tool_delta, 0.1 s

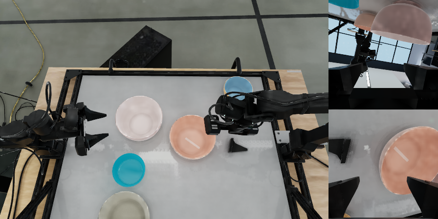R 186 726 269, -31 95 7, -95 -30 -9, 80. L -220 676 277, 96 20 21, -25 23 94, 80. Camera 838, -2 90 44, 100 2 0

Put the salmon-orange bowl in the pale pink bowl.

R504501507510508513500 L500500500500500500500
